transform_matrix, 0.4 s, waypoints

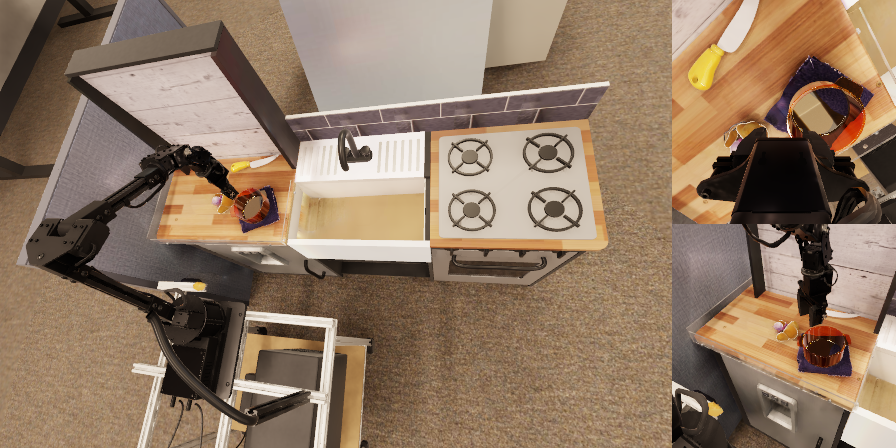R 305 -16 77, -3 -2 -100, -61 -79 4, 34. Camera 0 -501 700, 31 30 -90, 10 -96 -28
matrix: 0.792 -0.610 -0.027 0.305 -0.611 -0.791 -0.025 -0.016 -0.006 0.036 -0.999 0.077; gripper: 0.034

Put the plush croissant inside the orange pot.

matrix: 0.804 -0.594 -0.020 0.308 -0.592 -0.797 -0.119 0.030 0.055 0.108 -0.993 0.051; gripper: 0.051
